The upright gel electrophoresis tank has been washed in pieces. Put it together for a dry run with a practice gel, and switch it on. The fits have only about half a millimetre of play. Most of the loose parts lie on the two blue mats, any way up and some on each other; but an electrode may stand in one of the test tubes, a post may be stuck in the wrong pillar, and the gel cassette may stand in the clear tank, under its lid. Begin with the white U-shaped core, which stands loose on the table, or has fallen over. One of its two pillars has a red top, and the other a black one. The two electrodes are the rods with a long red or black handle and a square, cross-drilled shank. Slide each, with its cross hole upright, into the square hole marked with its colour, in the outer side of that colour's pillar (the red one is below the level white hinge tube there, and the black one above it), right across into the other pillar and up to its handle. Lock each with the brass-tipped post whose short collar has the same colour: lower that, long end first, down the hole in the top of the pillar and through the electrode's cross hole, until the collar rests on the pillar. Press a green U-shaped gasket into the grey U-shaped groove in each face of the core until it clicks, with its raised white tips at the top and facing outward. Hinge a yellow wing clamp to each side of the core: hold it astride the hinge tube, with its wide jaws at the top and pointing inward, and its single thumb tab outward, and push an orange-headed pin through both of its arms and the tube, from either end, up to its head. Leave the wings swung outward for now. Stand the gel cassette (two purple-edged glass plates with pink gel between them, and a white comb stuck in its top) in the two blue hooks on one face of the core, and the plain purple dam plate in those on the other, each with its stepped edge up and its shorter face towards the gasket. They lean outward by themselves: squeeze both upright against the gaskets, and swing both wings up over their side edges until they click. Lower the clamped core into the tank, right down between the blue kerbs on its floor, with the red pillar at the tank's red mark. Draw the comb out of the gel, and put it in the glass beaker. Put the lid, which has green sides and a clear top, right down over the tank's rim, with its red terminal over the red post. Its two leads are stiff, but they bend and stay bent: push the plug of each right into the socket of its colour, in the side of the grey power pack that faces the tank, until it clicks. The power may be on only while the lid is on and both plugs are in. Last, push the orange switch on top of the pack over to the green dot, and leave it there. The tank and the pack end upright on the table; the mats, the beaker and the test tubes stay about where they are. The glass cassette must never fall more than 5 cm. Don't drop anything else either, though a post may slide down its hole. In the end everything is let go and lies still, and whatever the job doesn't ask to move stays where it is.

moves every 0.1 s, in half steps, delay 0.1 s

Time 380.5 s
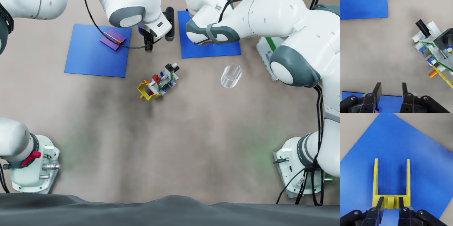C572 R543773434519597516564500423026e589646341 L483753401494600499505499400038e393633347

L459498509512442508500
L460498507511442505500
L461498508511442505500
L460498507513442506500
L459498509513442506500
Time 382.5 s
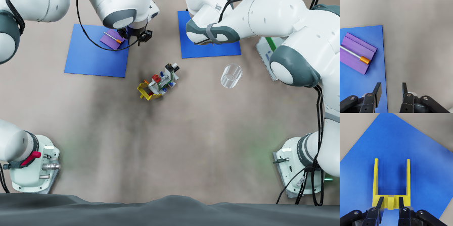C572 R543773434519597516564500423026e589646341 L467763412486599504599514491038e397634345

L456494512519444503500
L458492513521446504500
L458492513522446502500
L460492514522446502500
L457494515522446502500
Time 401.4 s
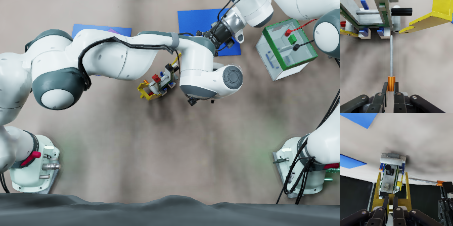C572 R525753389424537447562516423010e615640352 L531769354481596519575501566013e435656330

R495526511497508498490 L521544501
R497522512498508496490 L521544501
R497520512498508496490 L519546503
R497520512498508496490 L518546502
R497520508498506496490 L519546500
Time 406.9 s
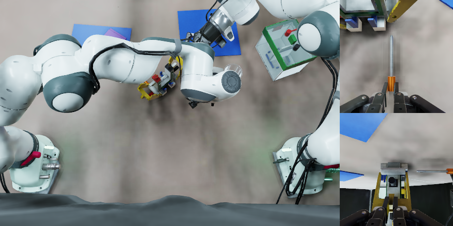C572 R518760392429539441564500423010e610650358 L533778355482596520575501566013e438661330

R505512503
R505510503
R505510503
R505510503
R503508502
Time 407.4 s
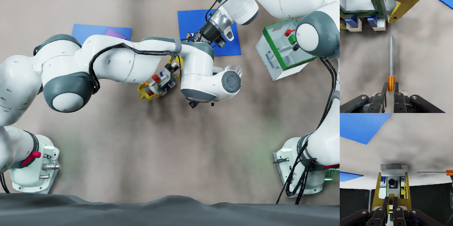C572 R518761392430539440565500424010e609651359 L533778355482596520575500566013e438661330

R501506498
hold
hold
R501496498
R501496498
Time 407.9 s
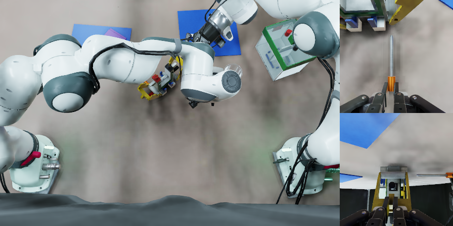C572 R518763392431538439566499425010e609653360 L533778355482596520575500566013e438661330

R501496498
R501496498
R501496498
R501496498
R501496498
R500498500500498500490 L498502503500498500490
R497500501500496500490 L496502507
R496504500 L495500511
R494508498 L494500513501496498490
R492514497 L494500513
R492516497 L492500512
R492520497 L492500512
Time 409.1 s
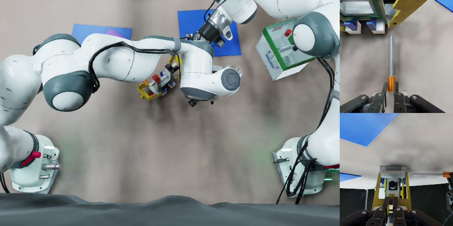C572 R518762392432538438567500426010e608653360 L532778356482596519574501567013e438661331

R494522498 L492500512502498497490
R491526499 L495500508
R491528499 L494500506
R492524502 L496500502
R492522505
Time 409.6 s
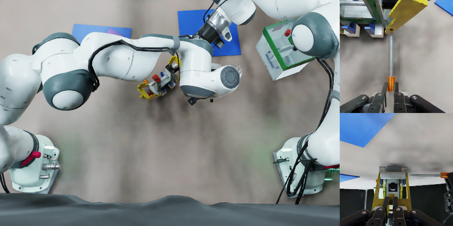C572 R518763391432538437568499427010e608653360 L532778358482596519573501568013e438661331

R492518505
R492518505
R492518505 L494500501
R492518505 L493498503
R494516506 L492498505
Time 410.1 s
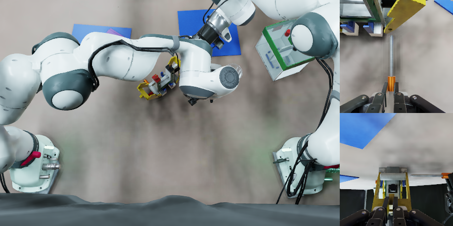C572 R517764390432538437568499427010e608654360 L532778357483597519574500567013e437661331

R494514506 L495496504
R494508506
R495498504
R497490505
R500488504
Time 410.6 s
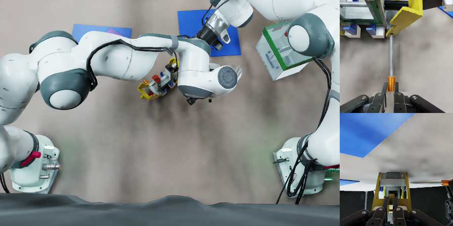C572 R517768391432538437568498426010e607656361 L531778358483597520573499568013e437659331

R501488503 L503504499
R501490498 L503504499
R502492497 L503504499
R502492497
R504492498
R504492498
R505494496
R505496496
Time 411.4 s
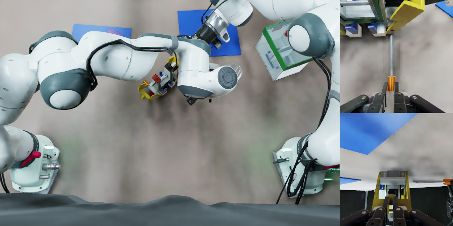C572 R516766392432538437568500426010e607656361 L531778358483597520573499568013e437659331

R504498493
R503500495
R503500495
R500502496
R500500496
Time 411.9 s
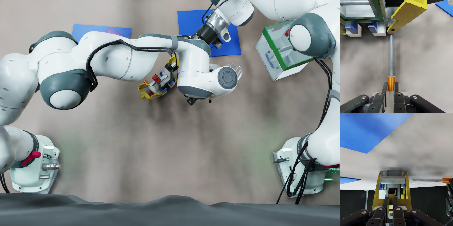C572 R517766392432538437568499426010e607655361 L531778357483597520573499568013e437659331

L502500504
L502498504
L502498504
L502498504
L503498502
L501498503
L499498502502504501490
hold
L498498503
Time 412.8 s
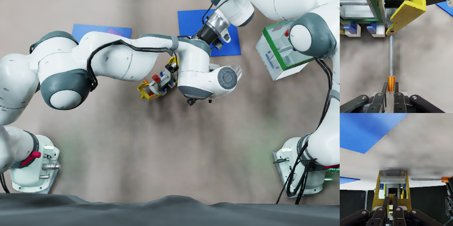C572 R517766391432538437568499426010e608655361 L531778358483597520573499568013e437660331

L495498504
L495500504
L492500505
L492498505
L492498505
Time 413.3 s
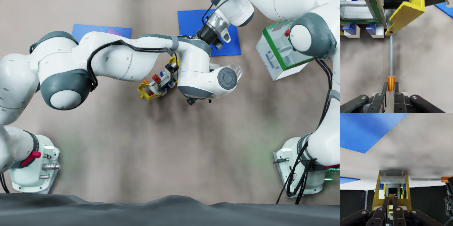C572 R517766391432538437568499426010e608655361 L531778358483596521574499568013e437660331

L492498505
L492498505
L490498505
L490498505
L490498505
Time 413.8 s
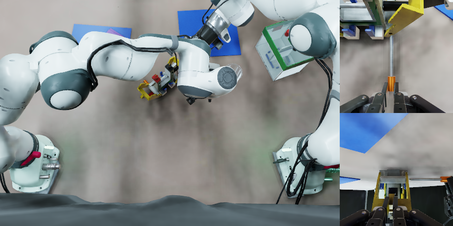C572 R517766391432538437568499426010e608655361 L531778359483596521574498568013e437660331

L488498504
L488498504
L487498501
L488498500
L488496500
L488496500
L488496500
L488496500
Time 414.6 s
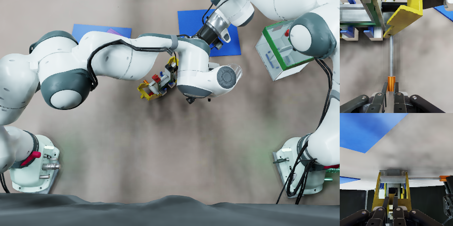C572 R517766391432538437567499426010e608655361 L531779360483596521574498567013e437659331

L490494501
L491494499
L493494500
R503504499 L494496501
R503504499 L496498502
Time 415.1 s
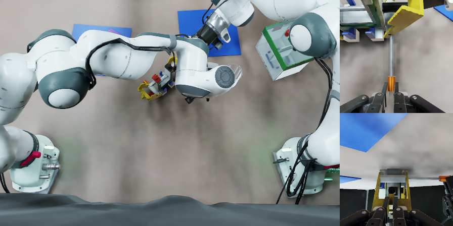C572 R516765391431538438567500426010e608655361 L530778360483596521575499566013e436658332

R503504499
R503504499
R503504499
R503504499
R503504499
R503504499
R503504499 L503502502500492500490
R503504499 L508500503501486498490
R501504498 L507500504501486498490
R501504498 L506502506501488498490
R503504499 L504500505501490498490
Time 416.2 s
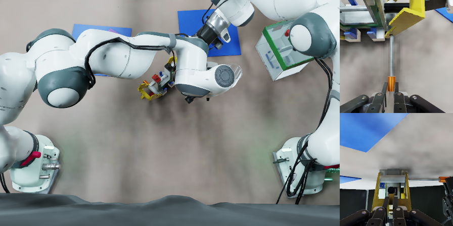C572 R516766391431538438567500426010e607655361 L530778360484596521573498568013e436658332

R503504499 L505498503501492498490
R501504498 L504498500501494498490
R501502498 L509498494
L507500493
L507504493
L507506493
L507508493
L508508495
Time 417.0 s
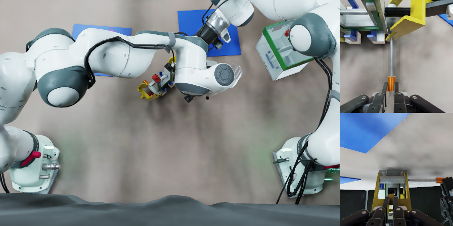C572 R517766391432538438567500426010e607655361 L528778361483596521572498569013e435658332

L510508495
L516506494
L517506492
L518502495
L518500495
L518498495
L516496494
L516494494
L514494493
L514494490
L512494489
L511496490
L512498493
L512498493
L513500492
L513500492
L513500492
L513500492
L513500492
L513500492
L513500492
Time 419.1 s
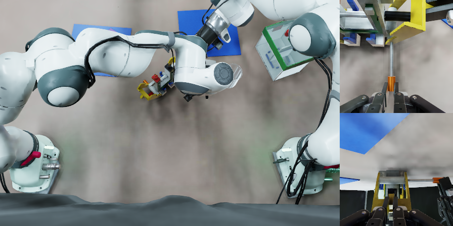C572 R517766391432538437568499426010e607655361 L528778362482596521572498570013e435658333

L513500492
L513500492
R498498503 L510500492
R498498503 L508500495
R498498503
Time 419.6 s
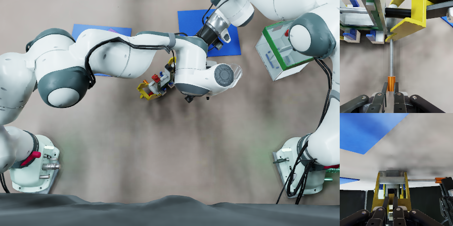C572 R517766391432538437568499426010e607655361 L529778361483596521571497570013e435658332

R498498503
hold
hold
hold
hold
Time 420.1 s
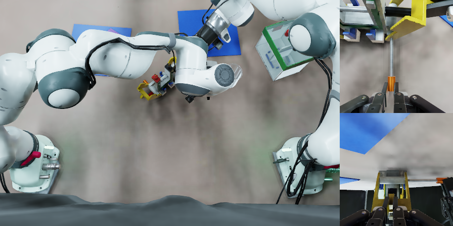C572 R517766391432538437568499426010e607655361 L530778361484596521571497571013e436658332

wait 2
L497504493500504500490
R498500499498500499490 L495504490502506501490
L493504493502506501490
L491504496
L487504501
L484504506
L481504507
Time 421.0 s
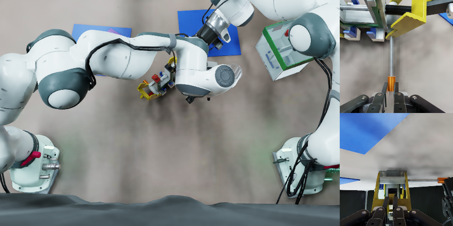C572 R517766391432538437568499426010e607656361 L530778360484596521571497570013e436658331

L480502509
L476502511
L473502516
L466500523
L463500528
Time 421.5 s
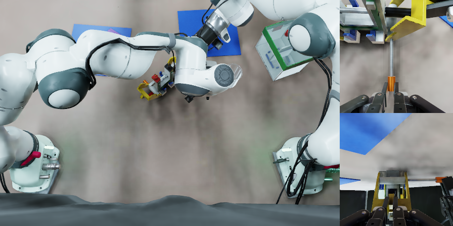C572 R517766391432538437567498426010e607656361 L529778362483596521571497570013e436658332

L457500534
R500498496 L454500534
R500498496 L455500533
R500500496 L459498531
R500500496 L461498527
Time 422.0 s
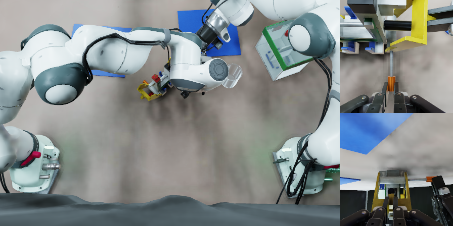C572 R516766392432538437567499426010e607656361 L525778366483596521571497571013e433656333

R502500494 L464498527
R502500494 L466498523
R502500494 L469498523
R502500494 L470498521
R502500494 L471498519
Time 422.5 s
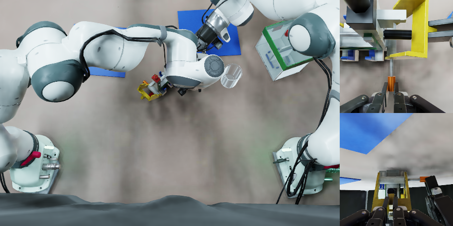C572 R516766392432538437567499426010e607656361 L522778369483596521571497571013e432654335

R502500494 L471498519
R502500494 L471498519
R502500494 L470498521
R502500494 L470498521
R503500495 L469498523
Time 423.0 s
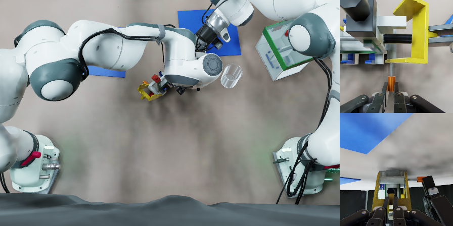C572 R516766392432538437567499426010e607656361 L521778370484596521571497571013e431654335

R503500495 L469498523
R503500495 L471498522
R503500495 L474498519
R503500495 L476498518
R503500495 L477498516
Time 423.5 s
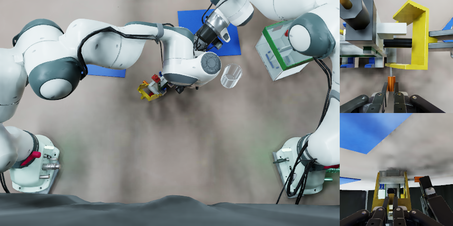C572 R516766392432538437567499426010e607656361 L520778371484596521571497570013e430653335

R502500497 L477498516
R502500497 L479498515
L484498511
L490498508
L490500508
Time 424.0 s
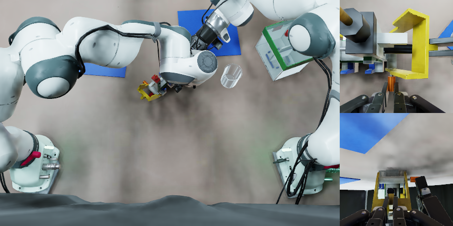C572 R516766391432538437568498426010e607656361 L518778372485597521572496569013e429652336

L492500509
L492500509
L492500509
L492500509
L492500509
L492500509
L492498509
L492500509
R497500501498494499490 L499498502501496503490
R493500503495488497490 L505498496501492503490
R493500503495488497490 L505498496501492503490
R493500503497488498490 L505500496501492503490
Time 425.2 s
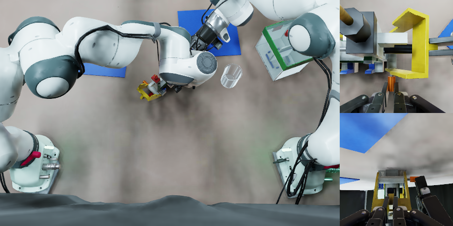C572 R516766391433538436568498427010e607656361 L518778371485597521572496569013e429651336

R495502504496492500490 L504500498502492504490
R495502504496494500490 L503500499502492504490
R496502507496496502490 L503500499501492503490
R496500509 L504500500502492501490
R495500511501500506490 L507500500502494501490
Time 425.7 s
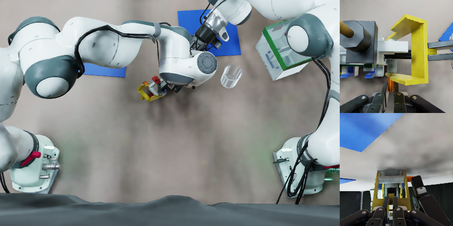C572 R516766390436538433571496430010e606657362 L517778372484596521572497569013e429651336

R495500511502498504490 L507500500502494501490
R493498510503496502490 L507500500
R493500510502496501490 L507500500
R493500510499496497490 L506500502
R495502511498500496490 L506502502
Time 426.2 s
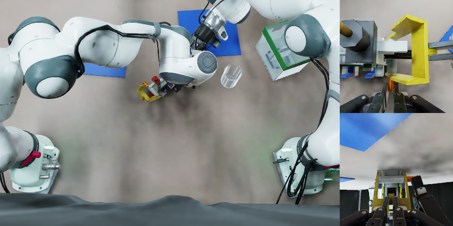C572 R516766390437537432573496431010e606659363 L517778372483596521571496571013e429651336

R496504509496502495490 L507502500
R500504507498506496490 L507504500
R503504507501508498490 L506504502
R504502505503508502490 L504504500
R504502505505510503490 L503504502
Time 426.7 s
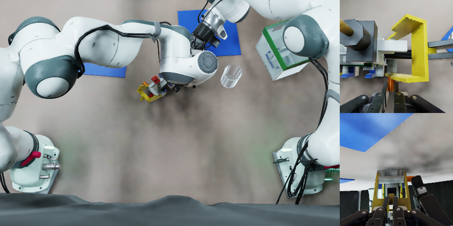C572 R515766391438536431573494432010e606660363 L517778372483596522570496571013e429651336

R502502504505506503490 L501504506
R501502506503504502490 L497502508
R501500506503504502490 L497502508
R501500506503504502490 L497502508
R501500506503504502490 L497502508
R501500506503504502490 L497502508
R501500506503504502490 L497502508
R501500506503504502490 L497502508
R500500504503504502490 L497502508
L497502505
L498502503
hold
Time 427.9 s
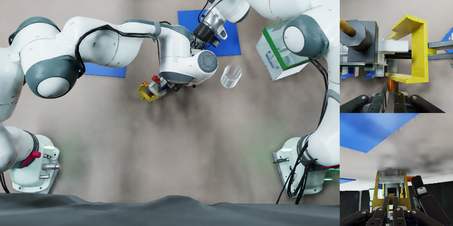C572 R515766391437537432572495431010e606660363 L517778373483596522570496572013e429652336

hold
hold
hold
hold
hold
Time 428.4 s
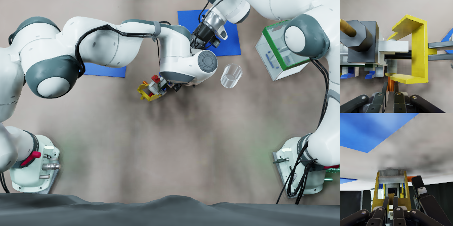C572 R515766392436537433571496430010e606659363 L517778373483596522570496571013e429652336

hold
hold
hold
R501500498500500500514 L500500500498500499514
R501500498500500500511 L500500500498500499511
R501500498500498500511 L498500499498500499511
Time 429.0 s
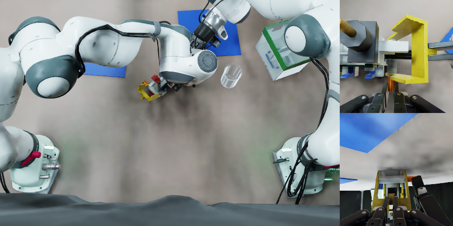C572 R516766391436537433571496430013e606659363 L517778374483596522570496571016e429652336

L500500496
R496496507 L506500483
R495496508 L507500478
R495496508 L509500479
R495498508 L508500481
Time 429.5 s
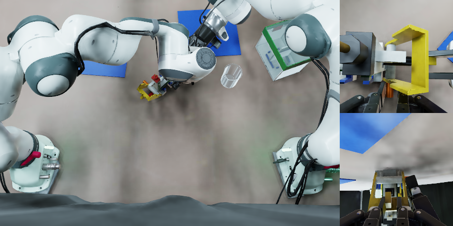C572 R516766390436537433571495430021e606659362 L516778375483596521570496572023e428652337

R496500507 L506498487
R497502505 L504498493
R496504502
R497506501
R497506501
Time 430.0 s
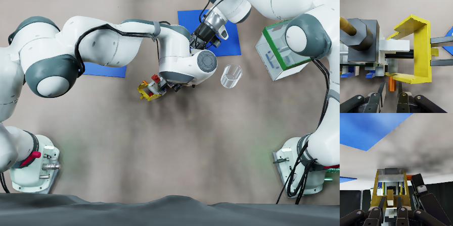C572 R516765391436537433571496430021e606658362 L517778373483596521570497571023e429652336

R497506501
R497506501
R497506501
R497506501
R498504499
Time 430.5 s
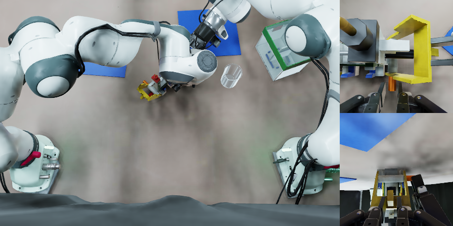C572 R516766391436537432572496430021e606659363 L517778373483596521570497571023e429652336

hold
hold
hold
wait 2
R516490515 L498498499500500500540
R530482531 L498500499500500500540
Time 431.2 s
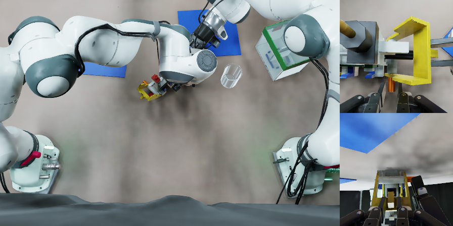C572 R515766391437537432572496431021e606659363 L517778373483596521570496571024e429652336

R544474545 L498500499500500500540
R552470555 L498500499500500500540
R542476542 L498500499500500500537
R527486525 L498500499500500500524
R513494509 L503472492500500500512
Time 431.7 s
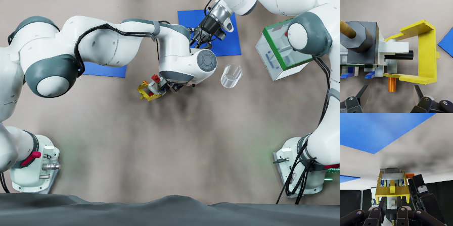C572 R522762398437537432572496431021e609660364 L517778373483596521570496571081e429651336

R504500500 L509442487
L510434485
L501418487
L491410492
L483404496501504506500
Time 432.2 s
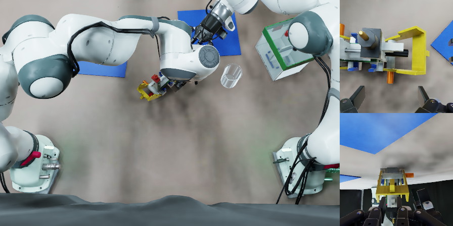C572 R522762399436537432572496430021e609660364 L519769373485596522568494573088e427647334

L472402503502504508500
L464404508502502508500
L460406510502502508500
L464432508502502508500
L453442517502502508500
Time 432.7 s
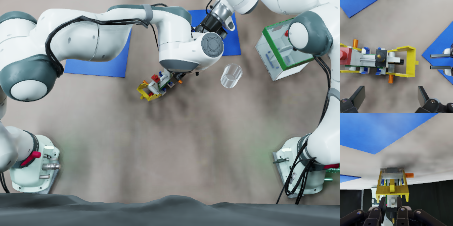C572 R523762399436537432572496430021e609660364 L516751375483595524567493574088e422640330

L440450526501502510500
L429450535501500510500
L439462527499502509500
L433472533500502507500
L426484538500502507500
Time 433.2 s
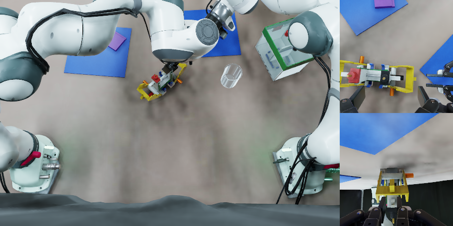C572 R523762399436537432572496430021e609660364 L508741381479594526566494575088e416634329

L414490544501502510500
L428494537500502507500
L428496541502502508500
L428496544503502507500
L423498553503504507500
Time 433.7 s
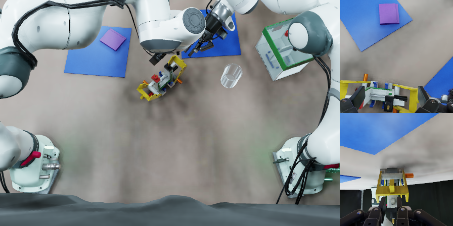C572 R523762399437537432572496430021e609660364 L495739388474593526564496577088e410631329

L437498545504504505500
L432498549504504505500
L429496551506504506500
L423496557506506509500
L435496549507506507500
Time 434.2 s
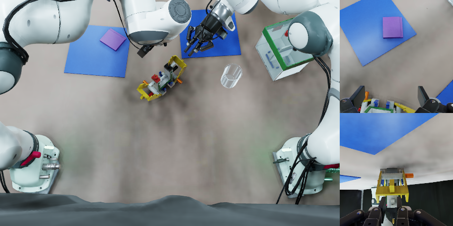C572 R523762399437537432572496430021e609660364 L483740396471592525561497579088e406628329

L435496553507506507500
L431498558507506507500
L423500564508508510500
L435500556506508509500
L436512554506508509500
